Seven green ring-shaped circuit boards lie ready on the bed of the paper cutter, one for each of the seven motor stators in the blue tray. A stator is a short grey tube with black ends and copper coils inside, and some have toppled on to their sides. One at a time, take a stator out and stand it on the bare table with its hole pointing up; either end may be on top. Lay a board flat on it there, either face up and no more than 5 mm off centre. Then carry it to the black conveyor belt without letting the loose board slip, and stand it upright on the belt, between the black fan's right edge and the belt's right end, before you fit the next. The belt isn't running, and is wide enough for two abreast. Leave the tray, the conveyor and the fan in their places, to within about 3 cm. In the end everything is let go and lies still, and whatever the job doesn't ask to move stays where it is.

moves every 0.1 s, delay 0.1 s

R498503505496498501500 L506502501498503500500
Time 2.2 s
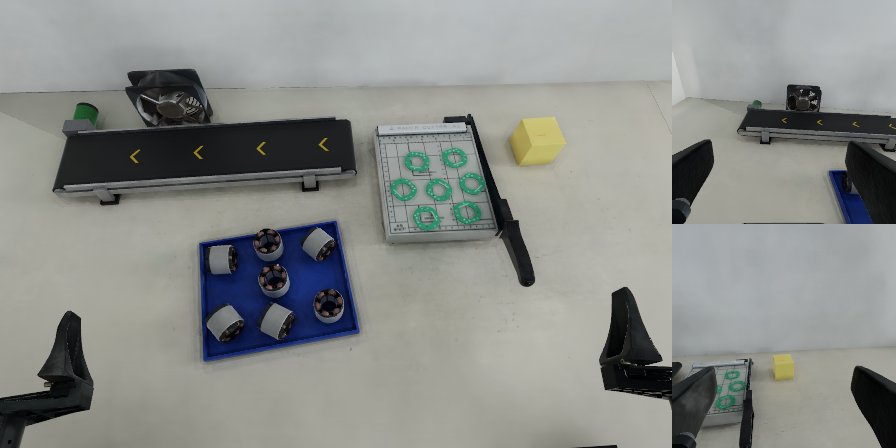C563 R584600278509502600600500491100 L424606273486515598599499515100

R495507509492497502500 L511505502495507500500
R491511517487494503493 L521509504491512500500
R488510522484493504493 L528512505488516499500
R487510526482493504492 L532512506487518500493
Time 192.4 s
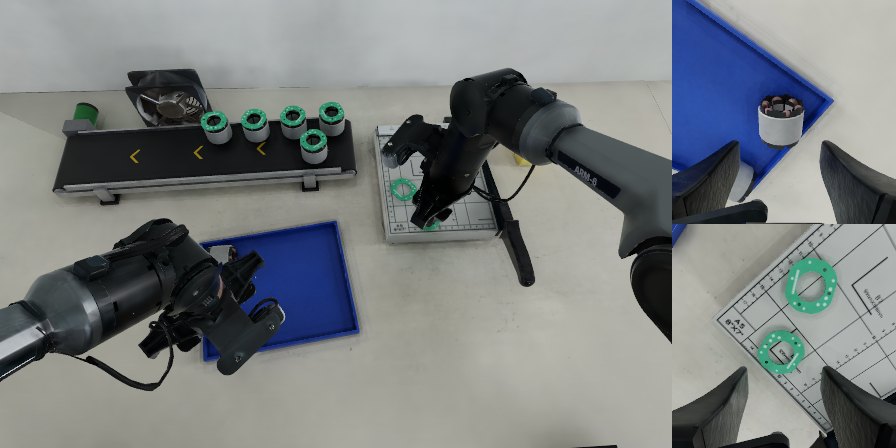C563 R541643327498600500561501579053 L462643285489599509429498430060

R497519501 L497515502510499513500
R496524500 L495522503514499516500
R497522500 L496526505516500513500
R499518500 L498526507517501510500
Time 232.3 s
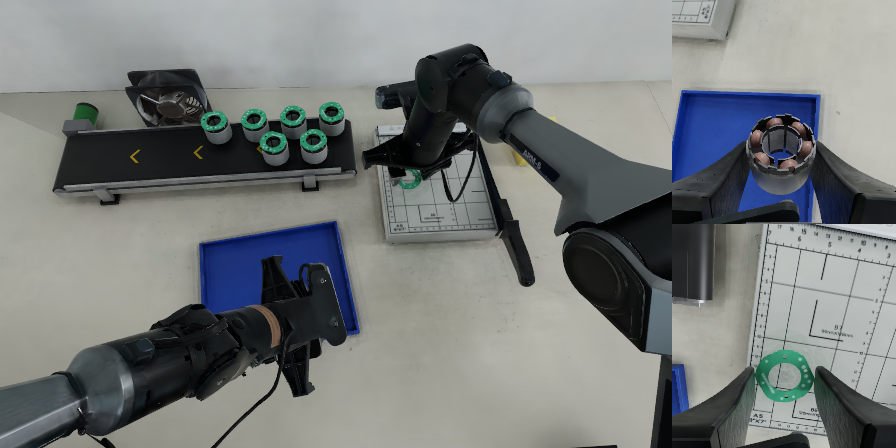C563 R532643341497599510598501520043 L498645285541583537528527408043

L532501485501498483500
R500500499500500500490 L533502483500499482500
R500500499500500500504 L537502481499499480500
L531501484499500483500
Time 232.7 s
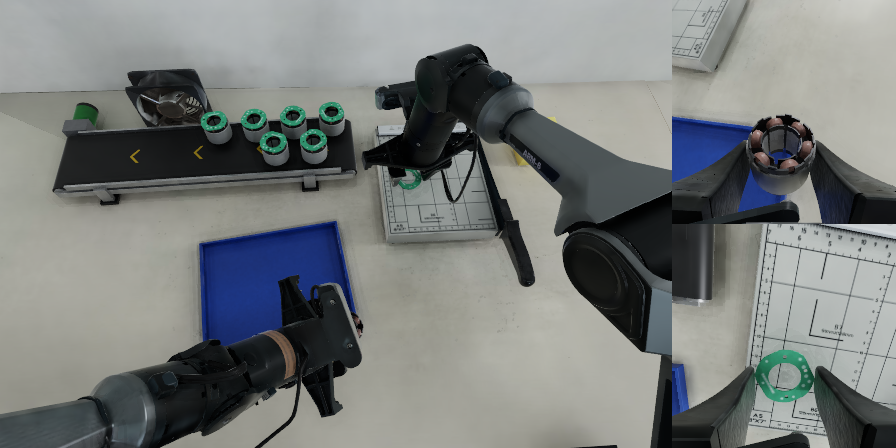C563 R532643340497600509598501520043 L508646279555574539536522409043

R500499500500500500490 L533500482498500482500
L536500480498500480500
R500499501500500500504 L530500483498501484500
L531501482497501482500
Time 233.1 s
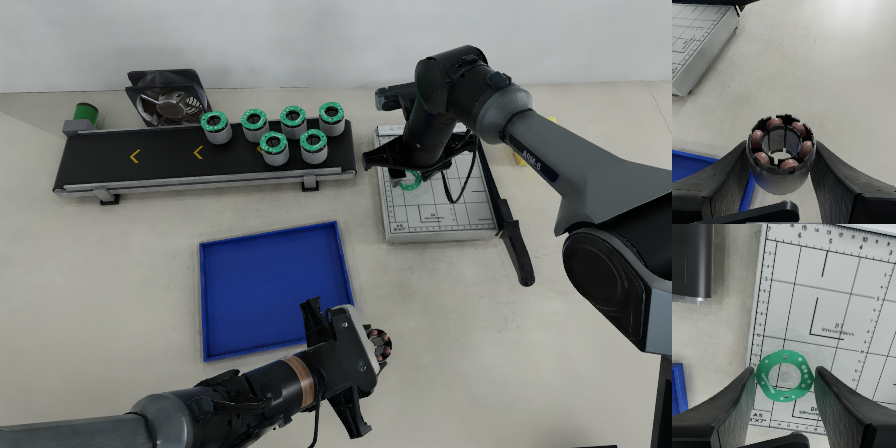C563 R532643340497600509598501520043 L518647274567563538538515409043

L535503480495500480500
L528503483496500484500
L524505485496501485500
L523508488496500486500
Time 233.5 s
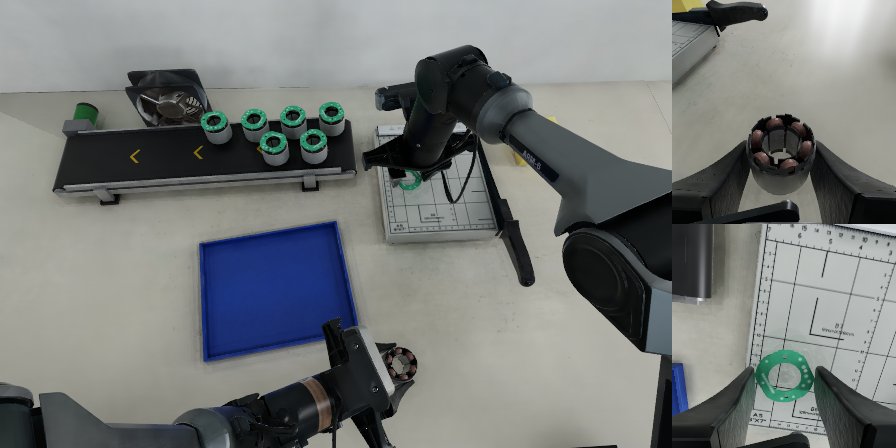C563 R532643341497600509598501520043 L525649270575555537540506409043

R500500501501500500490 L519511491497500489500
R500500500500500500504 L515512494499501492500
L511509498500501494500
L509507499500500495500
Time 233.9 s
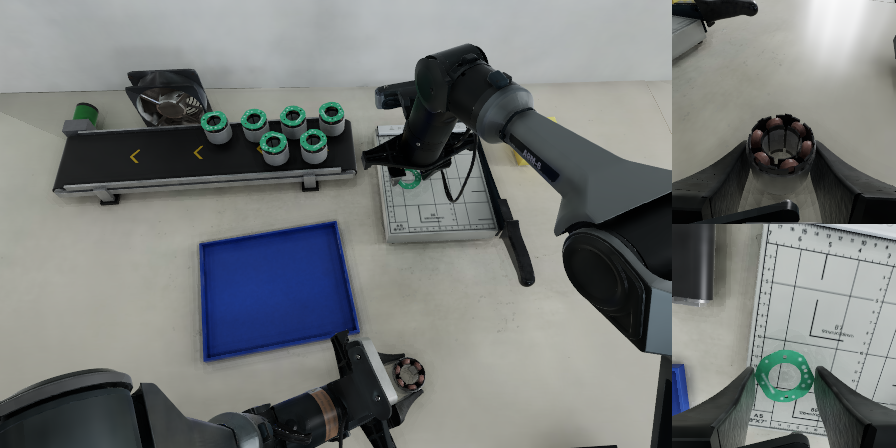C563 R532643341497599510598501520043 L528656267579550535540501409043

R500501500500500500490 L508505499500500495500
L508505498500501496500
R500500500500500500504 L508504498500501496500
L507505498500500496500
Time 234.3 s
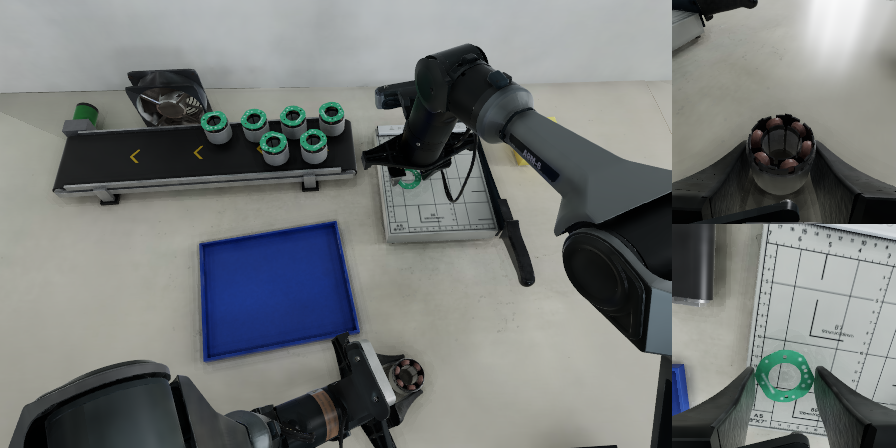C563 R532643341497599510598501520043 L529658268580549536541501409043

L506505498
L505504497
L504504497
L504504497
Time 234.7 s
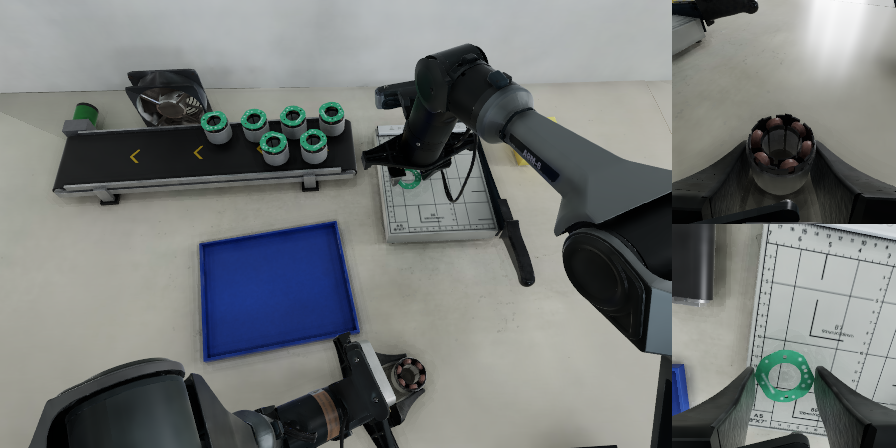C563 R532643341497599510598501520043 L529658268581547537541501409043

R500500492500501500500 L504504497499501500515
R500500484500502500500 L504504497499501500515
R499500471499504500500 L499501495498501502509
R498499464500505500500 L494497494497501504500
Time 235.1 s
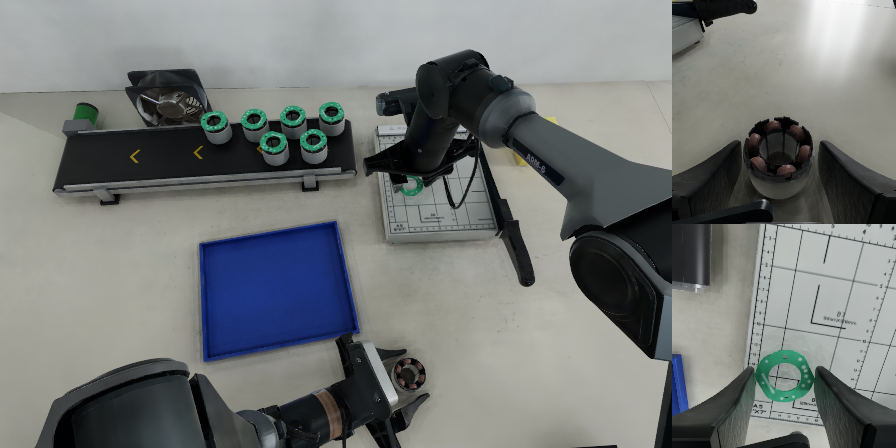C563 R532643337498600507598501520043 L530658268581546536541501409057

R498498462501505500500 L491495494496500506500
R498498461501505500500 L484491492496500509500
R499498461501505500500 L477490490495501512500
R499499460501504500500 L473490488495501514500
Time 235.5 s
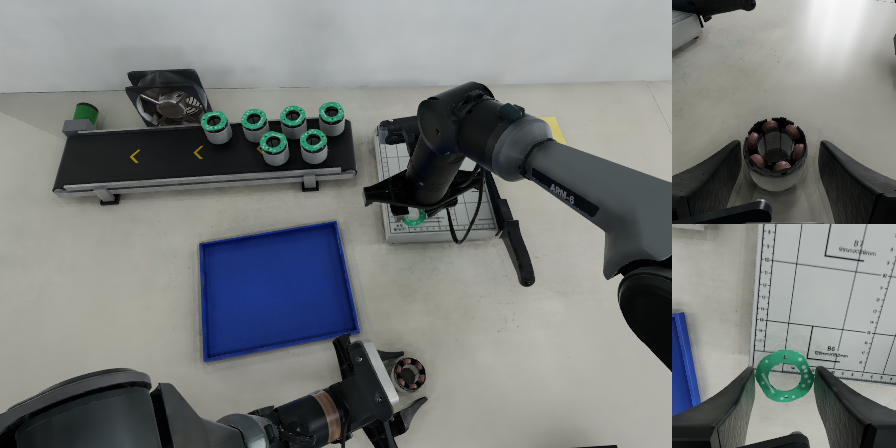C563 R532643321498600505599501514043 L527655266577553534541500409057

R499499472502503500500 L478494491496500511500
R499499472502503500500 L474497490496500512500
R500499468502503500500 L468497488495501513500
R500499462 L463497485495501515500
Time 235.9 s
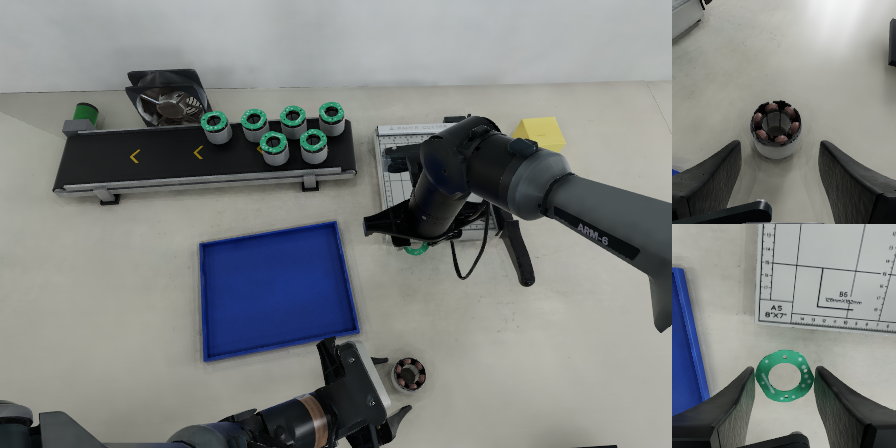C563 R532642311499600505599501512043 L522652263572562532541499409057

R500500471 L470499488496501512500
R500500471501501500500 L470500488496500512500
R500500467 L468499488495500512500
R500500461500501500500 L463498486495501514500
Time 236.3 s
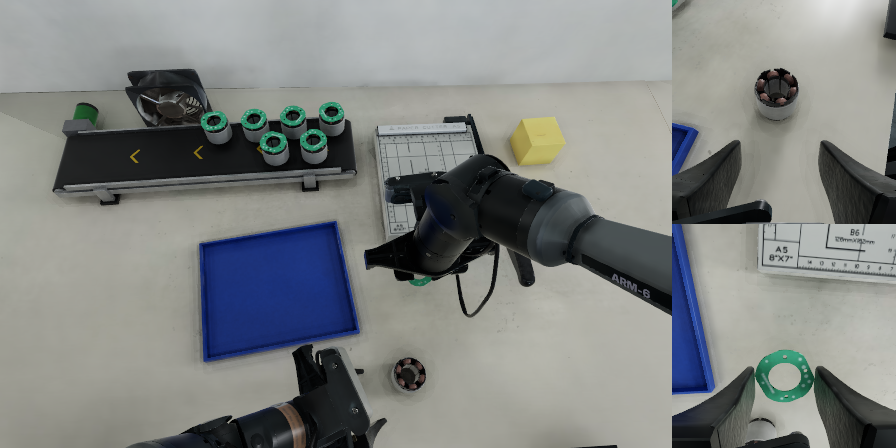C563 R532642299499600505599500511043 L513650259564572528541499409057

R500500471500501500490 L470500489496501511500
R500500471501500500504 L476501491497501509500
R499500467501499500500 L481501493498501507500
R500501460501498500500 L481500494498500507500
